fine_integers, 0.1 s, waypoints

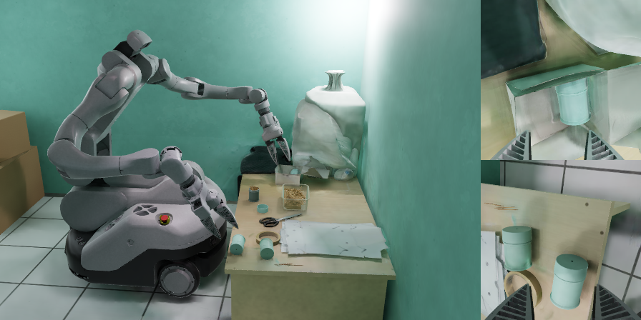R 397 -342 103, 48 27 -84, -84 -12 -52, 62. L 582 379 106, 39 -25 -89, 87 -21 44, 54. Camera 584 -1770 887, -9 93 -34, 100 10 0
39727,-34173,10327,-19965,16429,-2850,6167,58153,37859,10566,21389,16238,2236,5433

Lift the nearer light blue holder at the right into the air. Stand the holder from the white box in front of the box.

40000,-34472,9586,-19734,17190,-2365,6147,60018,38864,11097,20829,16933,1963,5387
